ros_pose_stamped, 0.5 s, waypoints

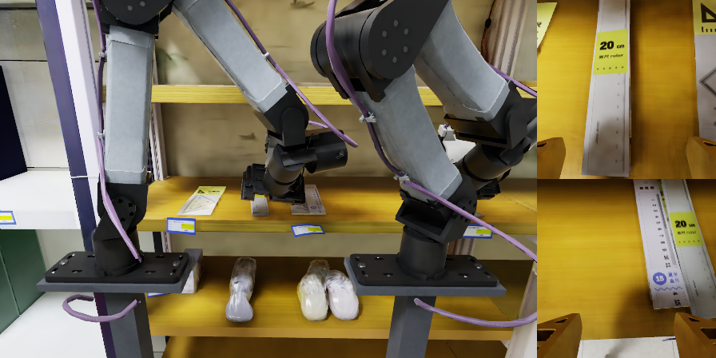R 183 -351 62, 77 -5 -64, -4 -100 3, 55. L 210 2 40, 72 19 -67, 11 -98 -16, 72. Camera -414 -8 282, 95 2 -31, 2 -100 0
right_pose: {position: {x: 0.1825, y: -0.3509, z: 0.0623}, orientation: {x: 0.906, y: -0.011, z: 0.423, w: 0.024}}
right_gripper: {position: 0.0549}
left_pose: {position: {x: 0.2104, y: 0.0019, z: 0.0396}, orientation: {x: -0.912, y: -0.021, z: -0.398, w: 0.095}}
left_gripper: {position: 0.0721}

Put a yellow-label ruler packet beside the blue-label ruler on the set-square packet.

right_pose: {position: {x: 0.1851, y: -0.3407, z: 0.0621}, orientation: {x: 0.899, y: 0.001, z: 0.439, w: -0.001}}
right_gripper: {position: 0.0561}
left_pose: {position: {x: 0.2158, y: 0.0088, z: 0.0445}, orientation: {x: -0.897, y: -0.022, z: -0.428, w: 0.109}}
left_gripper: {position: 0.0736}
